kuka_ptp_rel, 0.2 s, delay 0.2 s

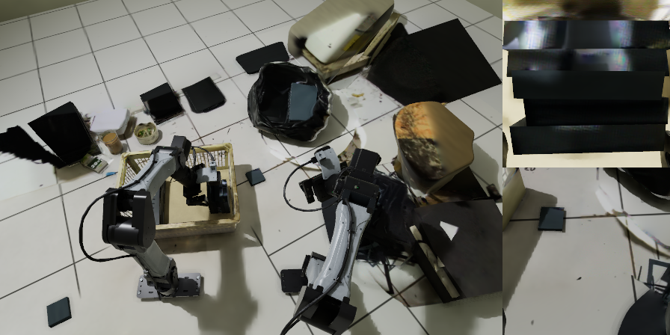R joints -25 55 66 -68 -33 -40, 233 -237 265, 64 30 -70, 43 -90 0, 97. L joints -9 95 68 -58 24 76, 293 115 102, 1 -42 -91, -100 -8 3, 97. Camera -181 -49 972, 55 0 -84, -3 -100 -2

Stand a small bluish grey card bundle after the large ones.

R: GRIP(97.9)
L: PTP_REL {A1 6.08, A2 -1.84, A3 3.91, A4 -5.94, A5 -2.67, A6 -3.51}
L: GRIP(98.2)
